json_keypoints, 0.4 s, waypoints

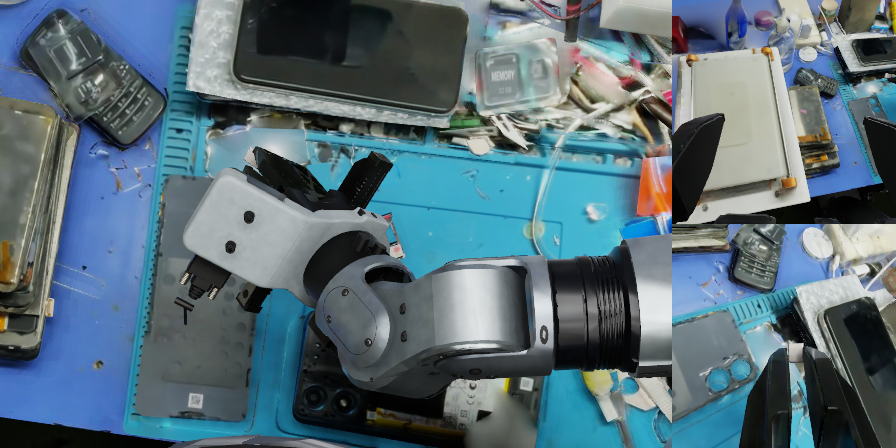R 253 35 80, 60 48 -64, 78 -51 36, 8. L 150 288 272, 77 -27 -58, -32 -95 2, 82. Camera 147 -5 860, 9 -1 -100, 2 -100 1
{"right": {"points": [180.3, -22.5, 156.8, 241.9, 42.1, 75.4, 263.7, 27.8, 85.3]}, "left": {"points": [58.2, 320.4, 341.8, 134.2, 239.8, 273.1, 166.7, 336.2, 271.4]}}

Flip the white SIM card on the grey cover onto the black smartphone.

{"right": {"points": [187.2, -21.8, 163.3, 254.2, 42.2, 86.2, 271.8, 30.1, 95.0]}, "left": {"points": [58.2, 320.4, 341.9, 134.2, 239.8, 273.1, 166.8, 336.2, 271.4]}}
